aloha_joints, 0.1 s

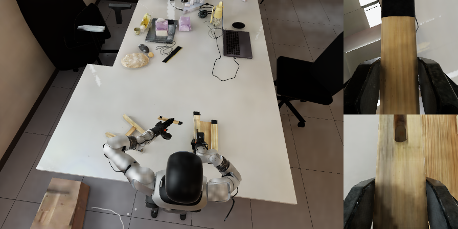R joints -25 -34 31 -38 104 44 -91, 284 -85 104, 74 4 -67, 7 -100 2, 35. L joints -74 69 -107 -18 18 20 25, 358 63 158, 73 -66 -17, 8 33 -94, 26. Camera -146 40 1057, 52 3 -86, 9 -100 3
[-1.285, 1.200, -1.869, -0.322, 0.319, 0.345, 0.435, 0.33, -0.442, -0.595, 0.545, -0.666, 1.810, 0.769, -1.596, 0.45]

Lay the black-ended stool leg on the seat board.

[-1.218, 1.149, -1.815, -0.238, 0.209, 0.227, 0.563, 0.00, -0.398, -0.614, 0.718, -0.640, 1.632, 0.570, -1.521, 0.00]
